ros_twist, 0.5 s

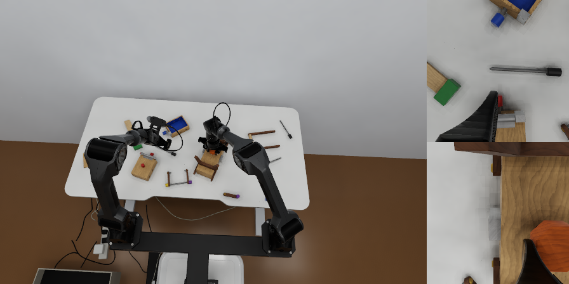R 386 -26 90, -1 1 -100, -34 -94 -1, 35. L 394 231 147, 31 -12 -94, -34 -94 0, 99. Camera -146 -27 1200, 47 0 -89, 5 -100 2

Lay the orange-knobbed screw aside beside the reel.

right_twist: {linear: {x: 0.001, y: -0.002, z: 0.003}, angular: {x: -0.01, y: 0.01, z: 1.74}}
right_gripper: {position: 0.000}
left_twist: {linear: {x: 0.000, y: 0.000, z: 0.000}, angular: {x: 0.00, y: 0.00, z: 0.00}}
left_gripper: {position: 0.100}
